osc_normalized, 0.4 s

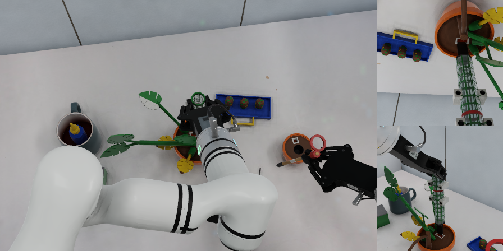R 328 -217 209, 59 64 -50, 73 -68 0, 5. L 440 -34 235, 76 7 -65, -10 99 -1, 25. Camera 102 23 1030, 35 -4 -94, -11 -99 0

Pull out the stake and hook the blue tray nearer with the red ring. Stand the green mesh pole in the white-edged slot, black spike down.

[0.000, 0.000, 0.000, 0.000, 0.000, 0.000, 1.00, -0.002, -0.002, -0.054, 0.000, 0.000, 0.000, 1.00]
